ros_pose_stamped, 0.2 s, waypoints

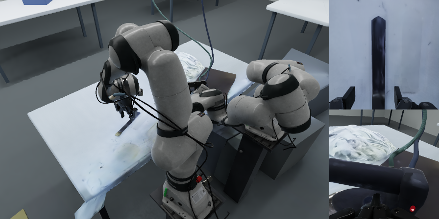R 374 -217 77, 59 -71 -39, -70 -69 18, 0. L 497 226 43, 0 2 -100, -95 -31 0, 60. Camera -326 682 950, 55 -49 -68, -67 -74 0
right_pose: {position: {x: 0.3743, y: -0.2170, z: 0.0771}, orientation: {x: 0.786, y: -0.276, z: 0.474, w: 0.284}}
right_gripper: {position: 0.0003}
left_pose: {position: {x: 0.4968, y: 0.2263, z: 0.0427}, orientation: {x: -0.809, y: 0.588, z: 0.007, w: 0.005}}
left_gripper: {position: 0.0600}

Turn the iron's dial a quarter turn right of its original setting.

right_pose: {position: {x: 0.3789, y: -0.2239, z: 0.0731}, orientation: {x: 0.790, y: -0.266, z: 0.479, w: 0.274}}
right_gripper: {position: 0.0004}
left_pose: {position: {x: 0.4961, y: 0.2404, z: 0.0927}, orientation: {x: -0.809, y: 0.588, z: 0.000, w: -0.001}}
left_gripper: {position: 0.0604}
